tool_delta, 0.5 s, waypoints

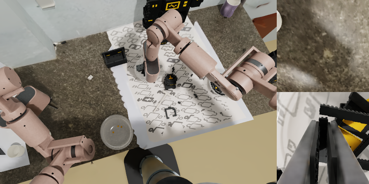R 50 767 328, 0 100 3, -10 -3 99, 5. L -385 711 118, 2 100 0, 56 -1 83, 82. Camera 833, 0 96 30, 100 0 0

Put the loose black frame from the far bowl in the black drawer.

R502502459500500500495 L500500500500500500500
